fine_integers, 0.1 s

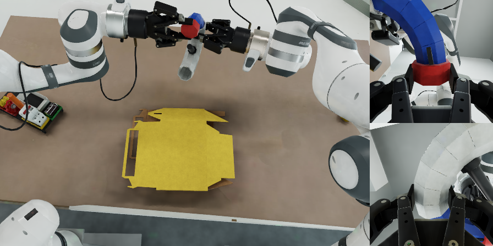R 662 -3 280, 22 98 0, -96 22 15, 49. L 575 22 371, -3 -100 -1, 9 -2 100, 48. Camera 8 1 965, 43 2 -90, 7 -100 2
66192,-317,27968,-9609,14019,11522,4875,57535,2164,37140,15858,480,-964,4789

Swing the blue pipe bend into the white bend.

66192,-317,27968,-9609,14020,11517,901,59465,1566,36878,16222,2225,-2975,785
